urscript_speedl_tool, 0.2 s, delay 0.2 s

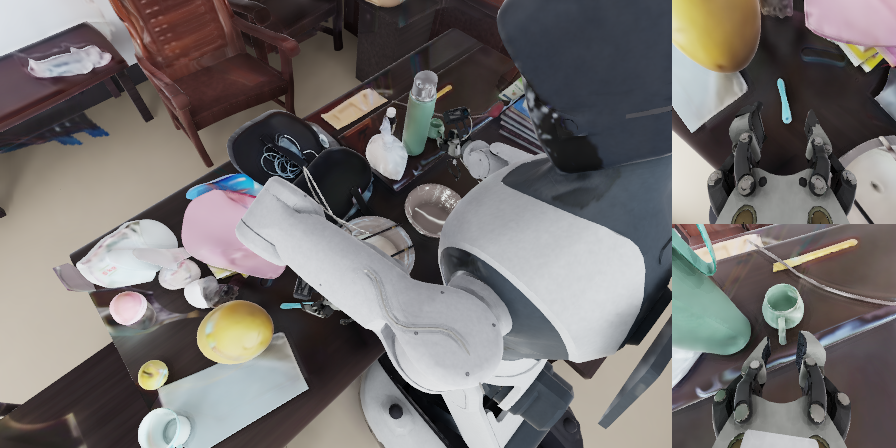R 361 891 841, -27 50 82, 95 0 31, 36. L -65 894 297, -71 70 11, 17 1 99, 55. Camera 982, 0 87 50, 100 0 0

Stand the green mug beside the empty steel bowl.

speedl(in_tool([-0.003, -0.001, 0.024, 0.00, 0.00, 0.00]), a=5) # right
rq_move(182) # right
speedl(in_tool([0.000, 0.000, 0.000, 0.00, 0.00, 0.00]), a=5) # left
rq_move(139) # left
